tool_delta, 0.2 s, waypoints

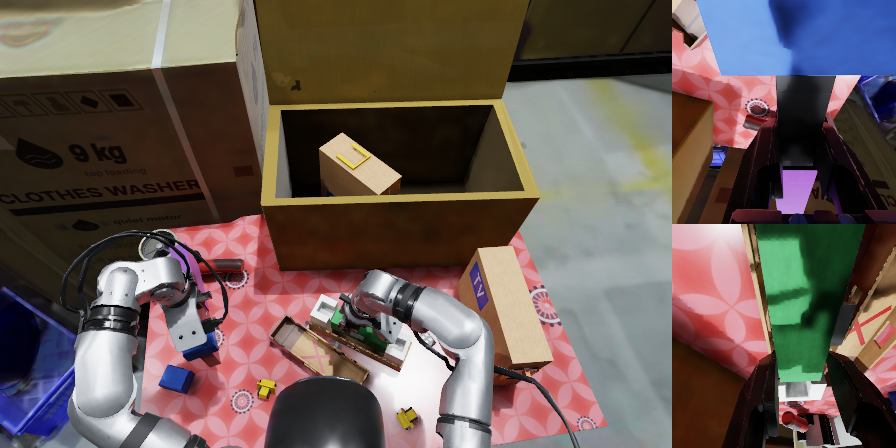R 20 827 305, -23 97 11, -47 -1 -88, 36. L -266 708 288, -6 99 15, -93 0 -37, 22. Camera 899, 0 83 55, 100 0 0

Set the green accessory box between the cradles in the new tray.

R502500507500500500464 L500500500500500500478
